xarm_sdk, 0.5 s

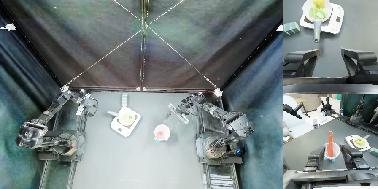R 102 -160 198, -65 68 -34, 72 70 3, 44. L 198 299 140, -19 -60 -77, -96 29 1, 44. Camera -203 10 1237, 44 -1 -90, 2 -100 2
right.set_servo_cartesian([101.9, -160.2, 198.4, 174.3, -69.8, 139.5])
right.set_gripper_position(609)
left.set_servo_cartesian([197.5, 299.3, 139.7, 179.0, -39.3, -106.1])
left.set_gripper_position(612)

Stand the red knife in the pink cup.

right.set_servo_cartesian([99.5, -159.6, 197.8, 177.1, -71.4, 137.0])
right.set_gripper_position(603)
left.set_servo_cartesian([197.2, 299.1, 139.6, 178.9, -39.4, -106.0])
left.set_gripper_position(630)
